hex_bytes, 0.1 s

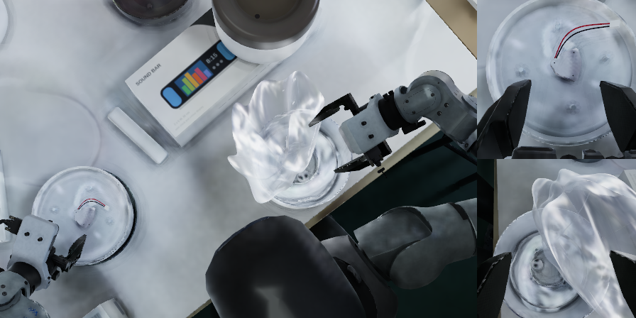R 138 803 149, -71 64 -30, -48 -13 87, 75. L -282 869 15, 26 77 59, 92 -1 -39, 56. Camera 987, 0 99 16, 100 0 0

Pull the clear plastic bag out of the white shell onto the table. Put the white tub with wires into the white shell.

80081C8957E28768061658077FF8967FE80C7FD52F
